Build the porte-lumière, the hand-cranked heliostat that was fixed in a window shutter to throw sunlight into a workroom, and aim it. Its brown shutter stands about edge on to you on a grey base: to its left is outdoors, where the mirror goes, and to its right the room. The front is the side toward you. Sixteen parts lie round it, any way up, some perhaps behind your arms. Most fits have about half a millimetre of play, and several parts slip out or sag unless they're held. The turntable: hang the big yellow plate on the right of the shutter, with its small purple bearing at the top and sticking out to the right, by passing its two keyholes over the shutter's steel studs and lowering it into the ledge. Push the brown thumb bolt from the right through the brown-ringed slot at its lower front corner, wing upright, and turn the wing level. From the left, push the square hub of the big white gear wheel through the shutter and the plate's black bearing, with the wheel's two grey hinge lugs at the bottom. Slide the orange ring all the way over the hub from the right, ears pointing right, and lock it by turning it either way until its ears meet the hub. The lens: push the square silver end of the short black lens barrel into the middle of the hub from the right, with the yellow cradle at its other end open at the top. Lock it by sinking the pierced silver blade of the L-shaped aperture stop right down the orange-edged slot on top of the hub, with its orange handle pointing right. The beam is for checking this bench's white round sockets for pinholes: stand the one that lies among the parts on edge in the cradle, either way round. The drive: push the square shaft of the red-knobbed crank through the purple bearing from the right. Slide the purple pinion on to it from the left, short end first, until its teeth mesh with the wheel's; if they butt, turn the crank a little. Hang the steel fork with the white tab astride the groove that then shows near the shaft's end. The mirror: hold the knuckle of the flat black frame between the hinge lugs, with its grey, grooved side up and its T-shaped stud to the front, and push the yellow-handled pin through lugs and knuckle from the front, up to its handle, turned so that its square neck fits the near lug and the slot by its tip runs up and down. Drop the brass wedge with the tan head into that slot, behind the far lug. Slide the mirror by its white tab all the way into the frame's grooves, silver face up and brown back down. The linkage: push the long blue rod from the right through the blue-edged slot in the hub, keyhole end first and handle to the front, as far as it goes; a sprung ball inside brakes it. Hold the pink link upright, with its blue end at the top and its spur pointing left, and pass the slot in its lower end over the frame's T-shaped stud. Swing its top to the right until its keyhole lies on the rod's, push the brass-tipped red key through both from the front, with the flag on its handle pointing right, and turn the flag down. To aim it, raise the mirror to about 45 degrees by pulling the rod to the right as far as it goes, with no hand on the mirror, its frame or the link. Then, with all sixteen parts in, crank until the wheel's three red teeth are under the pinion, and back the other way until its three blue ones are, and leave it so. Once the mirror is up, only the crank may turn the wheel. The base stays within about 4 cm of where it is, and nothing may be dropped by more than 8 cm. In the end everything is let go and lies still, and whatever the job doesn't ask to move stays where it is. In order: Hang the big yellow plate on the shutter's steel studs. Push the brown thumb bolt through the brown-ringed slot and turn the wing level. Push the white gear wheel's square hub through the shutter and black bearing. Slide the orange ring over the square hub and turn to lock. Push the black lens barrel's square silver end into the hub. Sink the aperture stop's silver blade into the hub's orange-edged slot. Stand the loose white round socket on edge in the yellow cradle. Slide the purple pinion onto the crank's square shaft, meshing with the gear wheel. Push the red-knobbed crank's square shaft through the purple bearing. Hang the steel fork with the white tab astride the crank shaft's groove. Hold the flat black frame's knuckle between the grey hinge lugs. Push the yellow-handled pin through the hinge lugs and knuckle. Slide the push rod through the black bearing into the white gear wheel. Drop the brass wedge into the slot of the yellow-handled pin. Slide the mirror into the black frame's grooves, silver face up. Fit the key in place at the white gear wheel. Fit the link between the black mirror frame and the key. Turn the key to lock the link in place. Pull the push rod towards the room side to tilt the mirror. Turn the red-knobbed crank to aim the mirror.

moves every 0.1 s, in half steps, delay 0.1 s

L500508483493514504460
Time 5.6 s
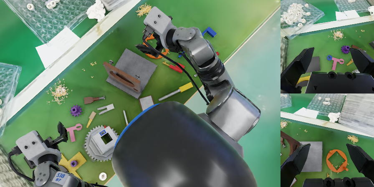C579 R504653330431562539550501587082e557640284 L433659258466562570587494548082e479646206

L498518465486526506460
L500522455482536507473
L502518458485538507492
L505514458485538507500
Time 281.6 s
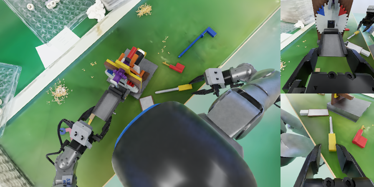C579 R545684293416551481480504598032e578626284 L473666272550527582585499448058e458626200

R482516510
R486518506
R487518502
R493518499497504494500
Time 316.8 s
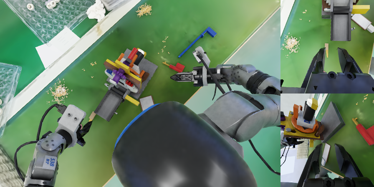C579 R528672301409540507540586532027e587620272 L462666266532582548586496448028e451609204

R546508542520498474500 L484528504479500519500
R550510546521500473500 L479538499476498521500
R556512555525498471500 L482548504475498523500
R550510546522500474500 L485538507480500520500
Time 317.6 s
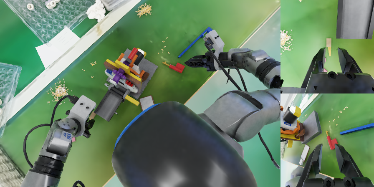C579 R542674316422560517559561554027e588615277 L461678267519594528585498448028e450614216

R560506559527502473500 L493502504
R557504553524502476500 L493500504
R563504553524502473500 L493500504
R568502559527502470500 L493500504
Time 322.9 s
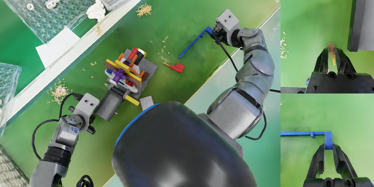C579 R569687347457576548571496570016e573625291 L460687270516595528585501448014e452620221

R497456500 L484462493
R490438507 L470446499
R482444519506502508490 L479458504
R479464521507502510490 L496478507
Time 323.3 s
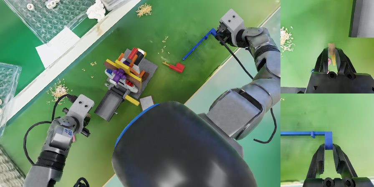C579 R572683344460580544570496571016e580620287 L456682268515595527585501448014e450617219

R489480517506502508490 L503490508
R494482514506502506490 L500490508
R497482514506502506490 L500490508
R497482514506502503490 L500492508
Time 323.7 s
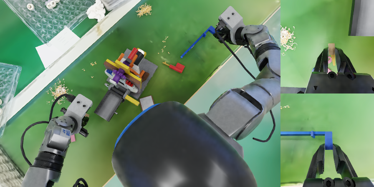C579 R570681345458579545571497571016e581619287 L456681268516595527585500448014e450616219

R499486510 L499494504
R497492506
R499496504
hold
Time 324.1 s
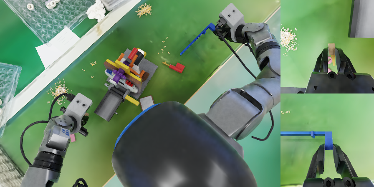C579 R569679347457577547571497570016e581618287 L456680269516595528585501448014e450615218

hold
R474490495499496501490 L493502473501514501490
R446478492499494501490 L485504449504528501490
R435476492497492503490 L485508446504530504490
R428474491497490503490 L497510443501534501490
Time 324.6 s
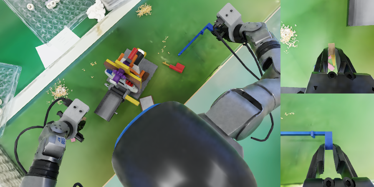C579 R565677346457578545570497572016e582616287 L454679264518594528581502442014e450613214

R425472488497488500490 L498510439500536503490
R428474485497488500490 L497510438500534503490
R425474485497488500490 L501510436497534503490
R423472484499488499490 L501510431494536503490
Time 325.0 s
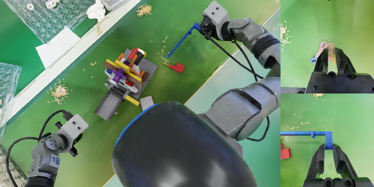C579 R554673344455579541565498576016e583613287 L452680255522594526569504428014e450610206

R429472484499488499490 L499512432493532501490
R426470484499488499490 L501512428492534500490
R429472487500488500490 L496512426490530502490
R435474489499490501490 L497510429490528502490
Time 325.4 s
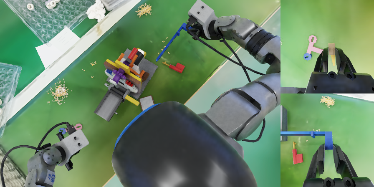C579 R542668342453580537559497580016e582610290 L452680245525595520553504415014e451608202

R448482488497492500490 L501518450492518500490
R459490488496492499490 L503526466494510500490
R467494488496494499490 L501528473494504500490
R473496490e490512507 L500520480
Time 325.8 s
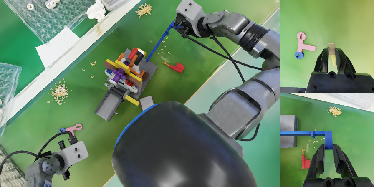C579 R533664341452580534556498583016e580610293 L452682238527595515543502410014e452607200

R477496492497496500490e492512506 L500512483
R477494495 L501510484
R484490502 L501510484
R486494497 L500510483
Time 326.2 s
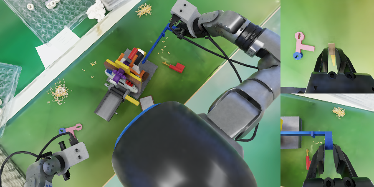C579 R530664339452582532555500584016e579611294 L452682238527595515543502410014e452607200

R486496492 L501510484
R483494489 L500506489
R484494490 L501504493
R487494496 L500502497
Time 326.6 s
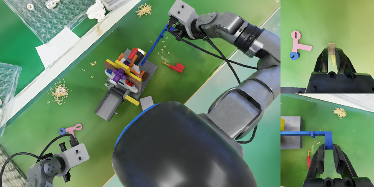C579 R529664338452582532554499584016e579611294 L452683236527595513543501410014e452608200

R490494499
R490494502
R492494503
R492494503
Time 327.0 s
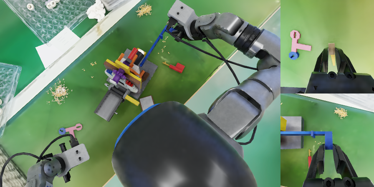C579 R528664337452582532554499584016e579612294 L452683236527595513543500410014e452608200

R492494503
R494494503
R496496501
R496498501
hold
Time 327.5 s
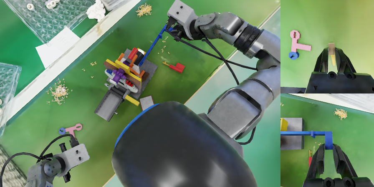C579 R528663337451581532554499584016e578612294 L452683236527595513543500410014e452608200

hold
hold
hold
L499506499
L499510499501500499490
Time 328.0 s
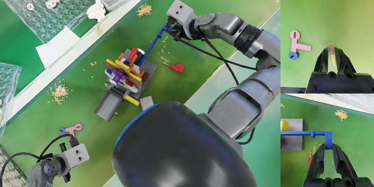C579 R527663337451581532554500584016e578612294 L452684236527595513543500410014e452608200

L497512497
L497512497503502497490
L497510497
L499508499
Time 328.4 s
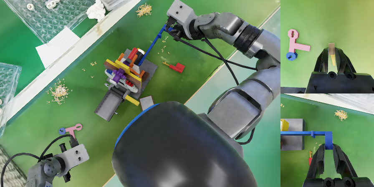C579 R527663337451581532554500584016e578612294 L452686236528595514543500410014e452609200

L499508499
L501508499
L500506497
hold
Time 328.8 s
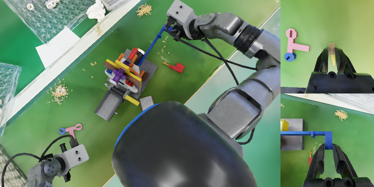C579 R527663337451581532554500584016e578612294 L451687236528595514543501410014e452610201

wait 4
L500500500
hold
hold
hold
L500500500500500500514
L500500500500500500513
